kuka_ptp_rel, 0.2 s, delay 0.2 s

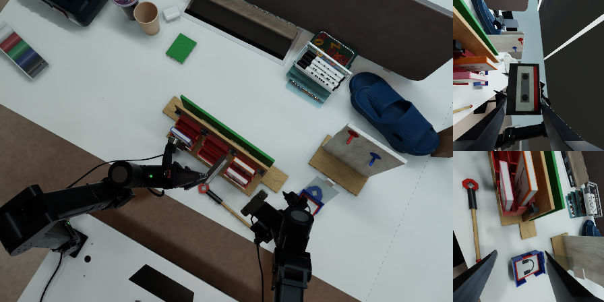R joints 18 84 61 -30 -12 -57, 362 -151 131, 48 38 -79, 87 -30 39, 74. L joints -26 93 31 74 37 -93, 327 33 213, 46 -87 16, -10 13 99, 54. Camera 248 -73 1126, 17 10 -98, 48 -87 0

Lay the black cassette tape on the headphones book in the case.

R: PTP_REL {A1 0.90, A2 -1.79, A3 -2.24, A4 3.72, A5 -0.68, A6 8.94}
R: GRIP(75.2)
L: PTP_REL {A1 0.17, A2 -0.08, A3 0.11, A4 -0.31, A5 0.27, A6 -0.03}
L: GRIP(40.7)
